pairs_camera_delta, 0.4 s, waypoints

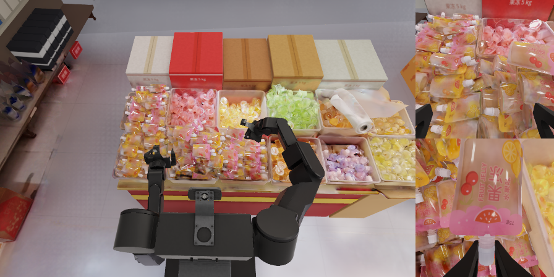R 205 -12 1301, -49 29 82, 29 -84 46, 16. L -225 61 1221, 0 -62 79, 100 -3 -2, 99. Camera 1404, -2 -50 -87

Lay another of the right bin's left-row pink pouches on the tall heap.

R: position x=-1 y=-10 z=-10 rotation rx=+1.5 ry=-0.8 rz=-0.4 grip=-16 | L: grip=-1
